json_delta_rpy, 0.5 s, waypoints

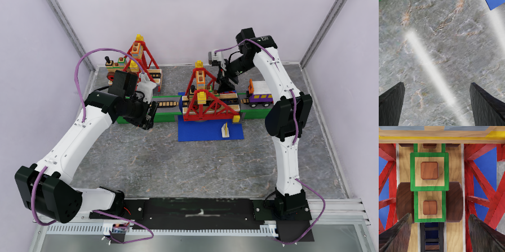R 456 -87 179, 1 75 -67, 100 1 2, 49. L 287 193 181, 43 -28 -86, -49 -87 4, 55. Camera -110 4 850, 49 3 -87, 1 -100 -3

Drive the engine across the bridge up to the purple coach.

{"right": {"position": {"x": -8.5, "y": 4.3, "z": 1.9}, "rotation": {"roll": 1.3, "pitch": 1.8, "yaw": 0.8}, "grip": 0.56}, "left": {"position": {"x": -9.2, "y": 29.6, "z": 0.3}, "rotation": {"roll": 0.5, "pitch": -3.4, "yaw": 13.7}, "grip": 0.65}}
